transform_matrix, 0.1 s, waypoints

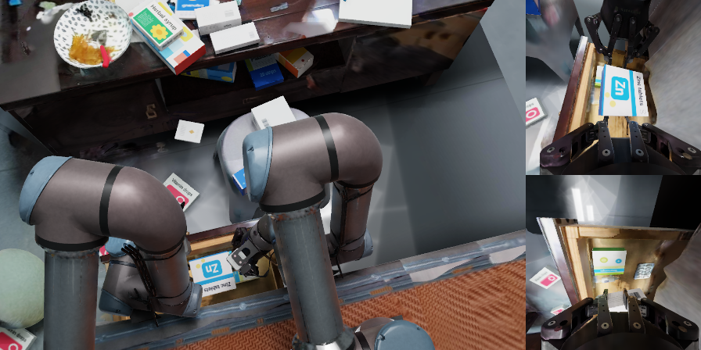R 309 21 242, -12 51 -85, -99 -3 12, 33. L 308 150 246, -21 -33 -92, -97 -3 23, 32. Camera 67 2 1695, 31 -8 -95, -24 -97 0
right matrix: -0.037 -0.992 -0.118 0.309 -0.862 -0.028 0.506 0.021 -0.506 0.121 -0.854 0.242; gripper: 0.033
left matrix: 0.106 -0.972 -0.212 0.308 -0.943 -0.031 -0.331 0.150 0.315 0.235 -0.920 0.246; gripper: 0.032

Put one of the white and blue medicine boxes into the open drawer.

right matrix: -0.046 -0.992 -0.115 0.310 -0.859 -0.020 0.512 0.025 -0.510 0.123 -0.851 0.240; gripper: 0.032
left matrix: 0.101 -0.970 -0.222 0.307 -0.944 -0.023 -0.329 0.155 0.314 0.243 -0.918 0.243
